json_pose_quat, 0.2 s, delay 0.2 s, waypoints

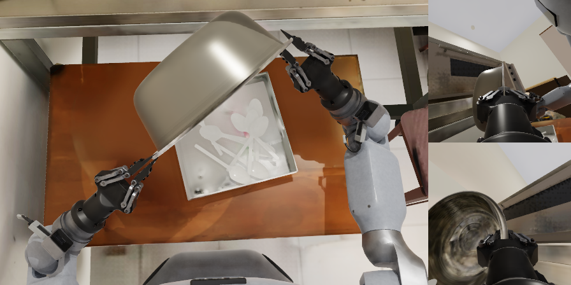R 521 -135 273, 38 67 64, 68 -67 29, 20. L 319 100 234, 47 -75 47, -72 -63 -29, 5. Camera 122 4 1014, 27 -1 -96, -5 -100 0
{"right": {"position": [0.521, -0.135, 0.273], "rotation": [0.295, -0.318, -0.280, -0.856], "gripper": 0.020}, "left": {"position": [0.319, 0.100, 0.234], "rotation": [0.285, 0.403, -0.318, 0.809], "gripper": 0.005}}

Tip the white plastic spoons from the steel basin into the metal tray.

{"right": {"position": [0.514, -0.141, 0.313], "rotation": [0.287, -0.291, -0.264, -0.874], "gripper": 0.000}, "left": {"position": [0.321, 0.102, 0.276], "rotation": [0.276, 0.378, -0.350, 0.812], "gripper": 0.000}}
